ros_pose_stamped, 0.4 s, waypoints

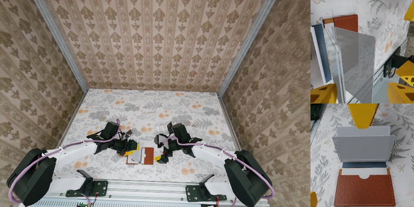R 183 -43 94, -3 86 -52, 100 2 -2, 92. L 179 73 85, -1 -81 -58, 2 -58 81, 48. Camera -116 -40 837, 65 1 -76, 3 -100 1
right_pose: {position: {x: 0.1829, y: -0.0428, z: 0.0935}, orientation: {x: -0.613, y: -0.618, z: -0.339, w: 0.357}}
right_gripper: {position: 0.0922}
left_pose: {position: {x: 0.1792, y: 0.0726, z: 0.0853}, orientation: {x: 0.889, y: 0.005, z: -0.007, w: 0.457}}
left_gripper: {position: 0.0477}

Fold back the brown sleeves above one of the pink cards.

right_pose: {position: {x: 0.1841, y: -0.0407, z: 0.0975}, orientation: {x: -0.610, y: -0.617, z: -0.344, w: 0.358}}
right_gripper: {position: 0.0932}
left_pose: {position: {x: 0.1796, y: 0.0675, z: 0.0852}, orientation: {x: 0.890, y: 0.006, z: -0.005, w: 0.456}}
left_gripper: {position: 0.0481}
